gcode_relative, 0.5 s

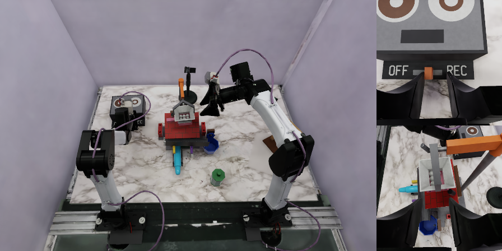R 375 -34 293, 4 92 -39, 100 -4 0, 46. L 481 325 40, 85 9 -52, 10 -100 -2, 37. Camera -158 45 954, 56 -2 -83, -2 -100 2

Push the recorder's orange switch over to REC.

T1 G91 G1 X0.0 Y0.0 Z0.0 A0.0 B0.0 C0.0 S46.9
T2 G91 G1 X-1.0 Y-5.9 Z-1.0 A0.2 B0.5 C-0.5 S37.2
